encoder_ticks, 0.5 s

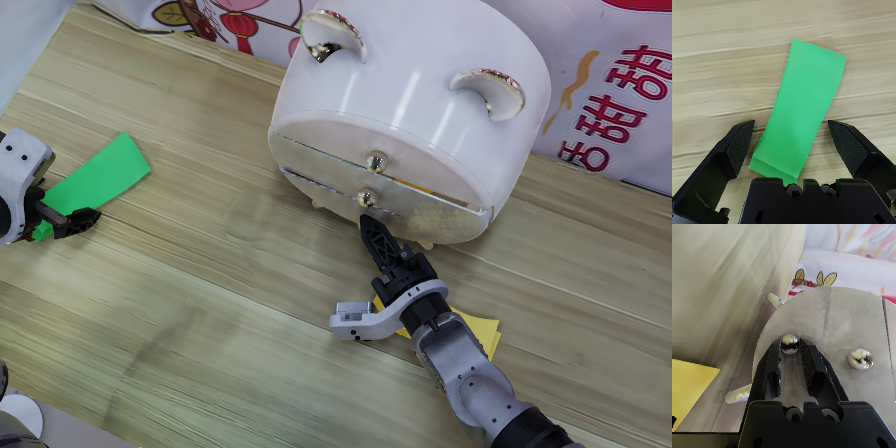R joints -53 -23 77 22 -41 12 -15, 341 73 57, 62 75 -21, 0 27 96, 19. L joints -23 67 -17 60 -38 12 -50, 258 423 11, 59 -8 -81, -14 -99 0, 82. Camera 110 16 711, 32 13 -94, 39 -92 0
1442,1784,2925,2295,1581,2179,1882,19,1786,2810,1860,2729,1610,2186,1480,82

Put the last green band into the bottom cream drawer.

1595,1709,3013,1959,1417,2435,1977,7,1786,2805,1852,2727,1616,2188,1485,15
